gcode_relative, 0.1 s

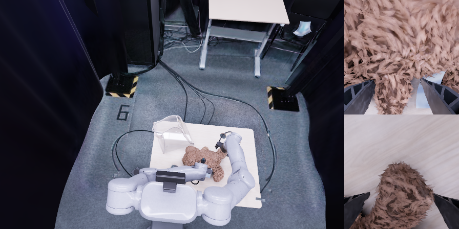R 433 -358 54, 4 5 -100, -50 -87 -6, 82. L 290 -215 63, 33 -18 -93, -18 -98 12, 59. Camera -107 -4 1539, 48 2 -87, 9 -100 2

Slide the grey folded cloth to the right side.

T1 G91 G1 X0.3 Y0.0 Z-0.1 A0.0 B0.0 C0.0 S82.6
T2 G91 G1 X0.0 Y0.0 Z0.0 A-0.1 B0.1 C0.0 S60.4
